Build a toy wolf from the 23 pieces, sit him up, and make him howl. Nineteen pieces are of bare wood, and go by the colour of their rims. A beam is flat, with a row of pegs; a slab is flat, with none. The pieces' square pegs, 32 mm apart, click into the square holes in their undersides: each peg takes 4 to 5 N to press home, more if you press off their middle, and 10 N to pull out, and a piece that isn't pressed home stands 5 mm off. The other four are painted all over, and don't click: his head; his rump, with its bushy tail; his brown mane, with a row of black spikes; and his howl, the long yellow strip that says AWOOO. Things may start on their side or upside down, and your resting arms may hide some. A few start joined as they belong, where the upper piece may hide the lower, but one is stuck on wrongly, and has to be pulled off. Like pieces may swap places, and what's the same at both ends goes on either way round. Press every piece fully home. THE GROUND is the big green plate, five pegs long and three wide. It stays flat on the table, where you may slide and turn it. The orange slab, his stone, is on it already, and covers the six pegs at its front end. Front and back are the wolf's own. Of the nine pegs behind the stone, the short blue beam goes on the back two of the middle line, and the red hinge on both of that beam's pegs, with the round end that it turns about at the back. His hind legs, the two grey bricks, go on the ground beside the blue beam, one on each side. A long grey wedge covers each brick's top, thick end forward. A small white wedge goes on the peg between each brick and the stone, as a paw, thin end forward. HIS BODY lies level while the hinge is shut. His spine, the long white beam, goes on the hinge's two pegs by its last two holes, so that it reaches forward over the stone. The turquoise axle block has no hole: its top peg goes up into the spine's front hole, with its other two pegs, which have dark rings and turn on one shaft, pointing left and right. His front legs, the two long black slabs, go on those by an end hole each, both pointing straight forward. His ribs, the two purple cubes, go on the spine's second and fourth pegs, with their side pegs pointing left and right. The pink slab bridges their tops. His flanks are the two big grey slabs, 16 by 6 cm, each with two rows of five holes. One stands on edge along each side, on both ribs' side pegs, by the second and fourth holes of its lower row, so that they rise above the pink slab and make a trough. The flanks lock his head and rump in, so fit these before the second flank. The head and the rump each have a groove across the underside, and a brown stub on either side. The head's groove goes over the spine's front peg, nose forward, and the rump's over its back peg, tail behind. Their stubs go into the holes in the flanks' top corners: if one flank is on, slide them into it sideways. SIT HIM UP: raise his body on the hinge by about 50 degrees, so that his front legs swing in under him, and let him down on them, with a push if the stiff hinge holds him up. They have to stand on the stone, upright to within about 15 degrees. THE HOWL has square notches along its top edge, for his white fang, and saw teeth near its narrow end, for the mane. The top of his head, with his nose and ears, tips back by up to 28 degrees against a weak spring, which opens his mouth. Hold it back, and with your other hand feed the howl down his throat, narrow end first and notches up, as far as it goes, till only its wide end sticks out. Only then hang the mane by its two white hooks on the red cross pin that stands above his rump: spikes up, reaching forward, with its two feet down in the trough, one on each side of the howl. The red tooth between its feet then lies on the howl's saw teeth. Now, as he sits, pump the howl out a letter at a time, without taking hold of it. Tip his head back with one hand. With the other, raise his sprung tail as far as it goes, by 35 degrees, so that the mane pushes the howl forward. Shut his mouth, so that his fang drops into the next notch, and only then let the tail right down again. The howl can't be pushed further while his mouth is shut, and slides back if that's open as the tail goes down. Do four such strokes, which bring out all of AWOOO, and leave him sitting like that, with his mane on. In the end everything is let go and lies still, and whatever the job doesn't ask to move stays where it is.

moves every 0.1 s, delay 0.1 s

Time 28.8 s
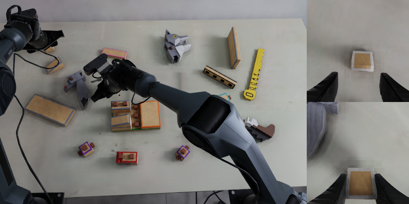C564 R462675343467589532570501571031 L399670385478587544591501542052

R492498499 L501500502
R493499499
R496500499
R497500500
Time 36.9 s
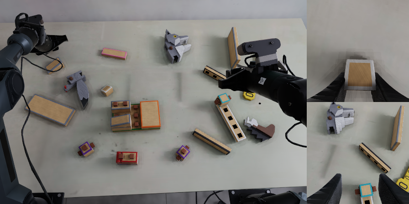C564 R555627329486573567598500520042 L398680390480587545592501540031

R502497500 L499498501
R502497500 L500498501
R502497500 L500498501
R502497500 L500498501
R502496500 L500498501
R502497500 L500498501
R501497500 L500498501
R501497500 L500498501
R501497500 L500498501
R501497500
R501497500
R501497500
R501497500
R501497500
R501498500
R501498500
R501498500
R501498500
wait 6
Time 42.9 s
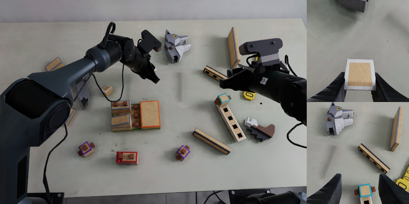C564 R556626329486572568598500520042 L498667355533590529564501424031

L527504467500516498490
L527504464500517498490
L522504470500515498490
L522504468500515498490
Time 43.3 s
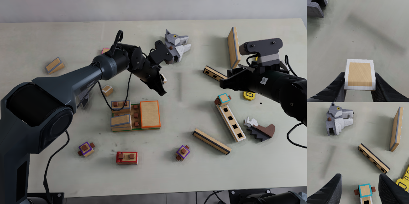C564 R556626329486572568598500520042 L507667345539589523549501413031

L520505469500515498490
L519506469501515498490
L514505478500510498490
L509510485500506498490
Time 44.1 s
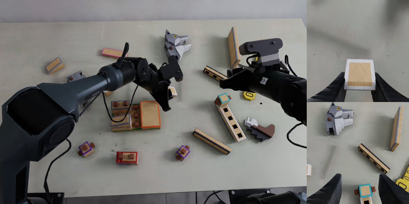C564 R556626329486572568598500520042 L515669335547587517531502405031

L502520491498502500490
L502520491498502501490
L502521491
L502520491497502501490
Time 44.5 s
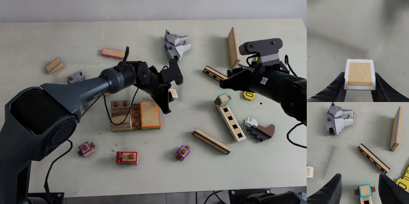C564 R556626329486572568598500520042 L516672334548586517529503404031

L501517492497501501490
L500514493
L500512493
L500512493
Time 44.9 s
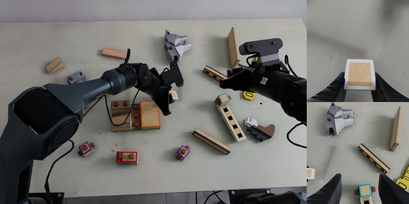C564 R556626329486572568598500520042 L516674334548586517528503404031

L499512493
L499512493
L499512493
L500511494
L500511494
L500511494
L500511494
L500511494
L500509494
L500506496
L500503498
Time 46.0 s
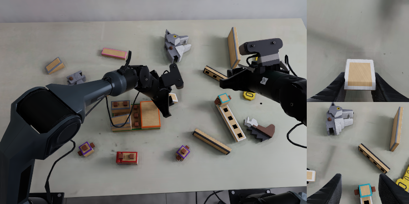C564 R556626329486572568598500520042 L516676332547587515528501404031

L500502499
hold
hold
hold
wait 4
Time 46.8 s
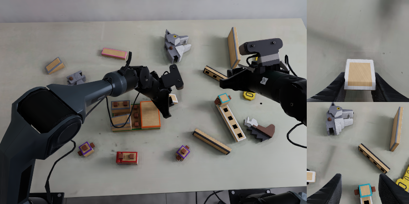C564 R556626329486572568598500520042 L516676332547587515528501404031

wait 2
L499502500
L499504500
L498506500500500502490
L498506500
L498506500499500502490
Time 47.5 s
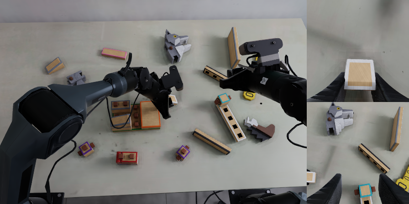C564 R556626329486572568598500520042 L516678332547587514528501404031

L498506501500500502490
L498505501500500503490
L498504501
L499504502500500502490
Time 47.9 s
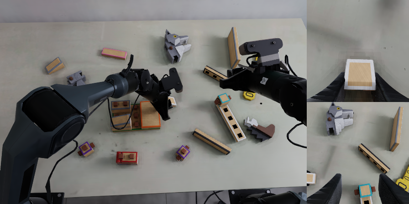C564 R556626329486572568598500520042 L515680331545588513528501404031

L499504502500500502490
L499504502
L498504501
L498504501
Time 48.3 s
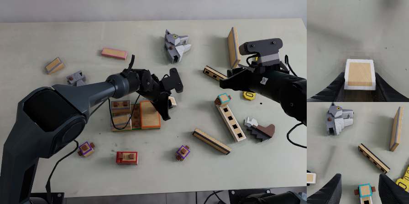C564 R556626329486572568598500520042 L515680331544589514528501404031

L498504501
L498504501
L498504501
L498503501
L498503501
L498503500
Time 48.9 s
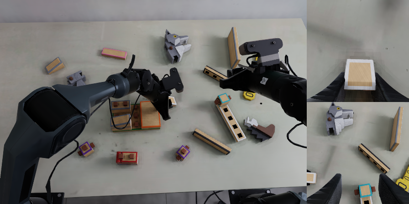C564 R556626329486572568598500520042 L515680332544589514528502404031

L498504499
L498503499
L498503499499500501514
L498504499499500501514
L490482498499500501511
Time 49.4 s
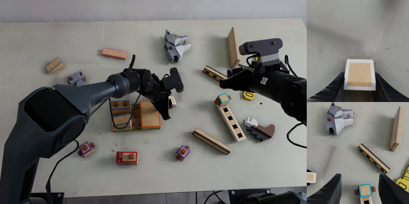C564 R556626329486572568598500520042 L515681332543589514528501404037

L484457497
L481443495498497499500
L479438496497494499500
L478455497494487501500
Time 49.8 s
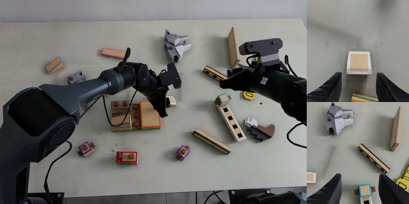C564 R556626329486572568598500520042 L512671331543589513529500404043

L478472497491483502500
L479484499490480502506
L480488501490479502506
L481490502492478503500
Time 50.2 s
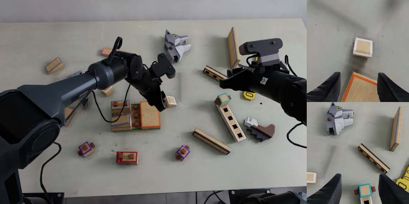C564 R556626329486572568598500520042 L505664330537592512546493412047

L481490503492478503500
L481490504493478502500
L481489504494478502500
L482490505494477502505
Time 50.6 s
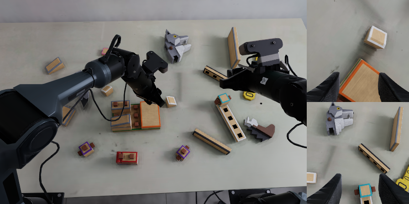C564 R556626329486572568598500520042 L499665330530595511567487427048

L481491505494477503505
L481491505495477503500
L481491506496477503500
L481492506496477503500
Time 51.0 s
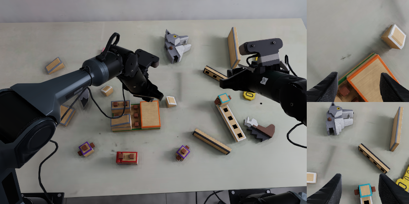C564 R556626329486572568598500520042 L494665331523597511584487447052

L481491506497477503500
L481492506498476503500
L480492507498476503500
L480492507498476503500
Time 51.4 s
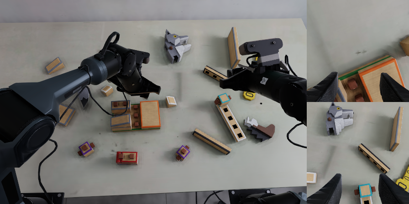C564 R556626329486572568598500520042 L488666333515598512595489472052

L479492507499476503500
L479493507499476503500
L479493507500476503500
L479493507500476503500
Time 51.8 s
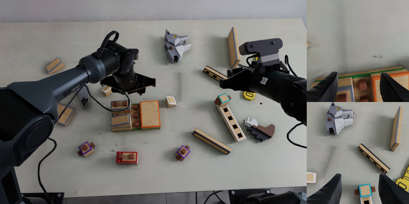C564 R556626329486572568598500520042 L482666335507599513600493501052

L479493507500476503500
L478493507501476504500
L478494507501476504500
L477494507502476504500
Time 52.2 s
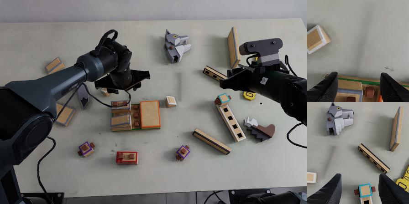C564 R556626329486572568598500520042 L477665337500599515597496524052

L477495507502476504500
L477496507503476504500
L476496507503476504500
L476496506503476504500
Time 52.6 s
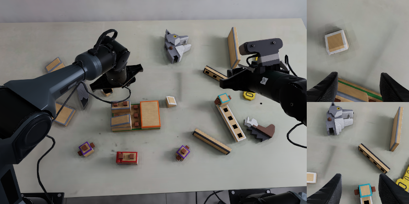C564 R556626329486572568598500520042 L471665339492598517588499548052

L475497506503475504500
L479502506503482504500
L484506505502489503500
L488508504501494502500
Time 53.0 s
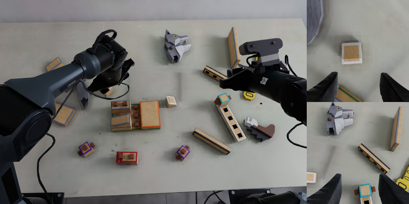C564 R556626329486572568598500520042 L465666340485597517574500567052

L490508503501496501500
L492508503501497501500
L493507504
L493506504501498501500
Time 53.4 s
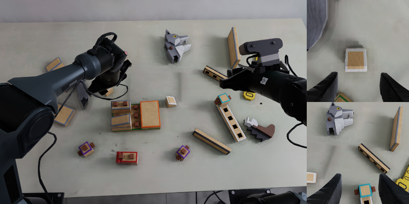C564 R556626329486572568598500520042 L463669341482597517571501570052

L492506503
L493504503501498501500
L494502502
L495500501
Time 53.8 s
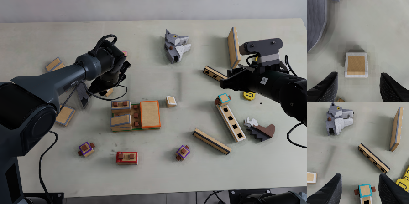C564 R556626329486572568598500520042 L462671342482597517570501571052

L496499501
L496499501
L496498501
L496498501
L496498501
L496498501
L496498501
L497499501
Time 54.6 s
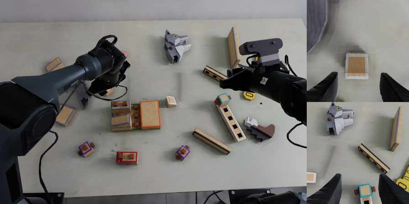C564 R556626329486572568598500520042 L461672342481597517570501571052

L498499500
hold
hold
L500498501
L500498501
L500498501
L500498501
L500498501
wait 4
L499506502
L497512503
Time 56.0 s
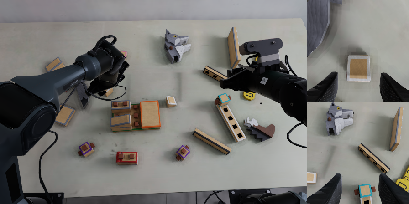C564 R556626329486572568598500520042 L461672342481597517570501572052

L496516503
L497516501
L497516500
L497515500
